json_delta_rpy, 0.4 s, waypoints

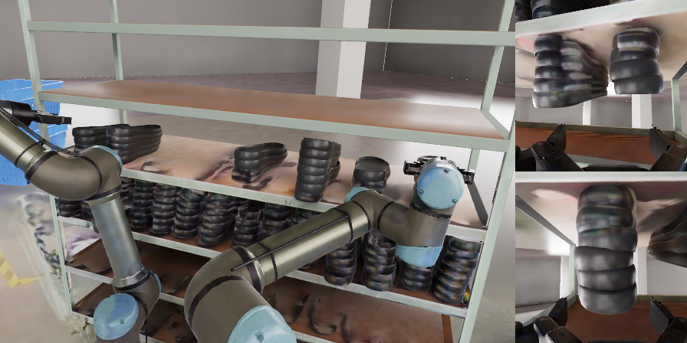R 805 55 1029, 59 79 -17, -80 60 1, 88. L -171 668 1048, 75 61 -24, -63 78 0, 87. Camera 162 -731 1319, 22 92 -32, 97 -22 3

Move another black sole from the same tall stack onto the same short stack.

{"right": {"position": {"x": 46.5, "y": 63.7, "z": -13.9}, "rotation": {"roll": 0.0, "pitch": 0.2, "yaw": 0.0}}, "left": {"position": {"x": 0.1, "y": 0.1, "z": -0.2}, "rotation": {"roll": -0.1, "pitch": 0.0, "yaw": 0.0}}}
